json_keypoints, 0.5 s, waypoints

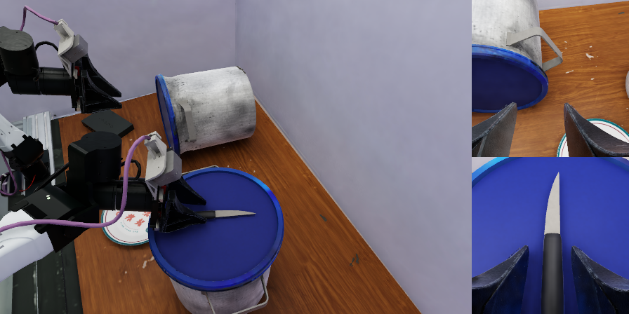R 387 -192 277, 92 -29 -25, -30 -95 1, 37. L 303 141 323, 96 -12 -26, -13 -99 -3, 39. Camera 319 -508 786, 26 60 -75, 92 -40 0
{"right": {"points": [276.5, -157.0, 306.7, 395.8, -165.1, 276.5, 378.8, -219.0, 276.8]}, "left": {"points": [188.2, 155.8, 353.9, 299.3, 112.2, 321.9, 307.0, 170.8, 323.6]}}

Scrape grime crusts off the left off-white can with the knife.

{"right": {"points": [246.9, -191.8, 345.3, 365.6, -192.7, 312.6, 352.4, -246.9, 313.8]}, "left": {"points": [205.0, 19.5, 355.7, 313.8, -35.9, 336.0, 327.1, 22.6, 336.3]}}
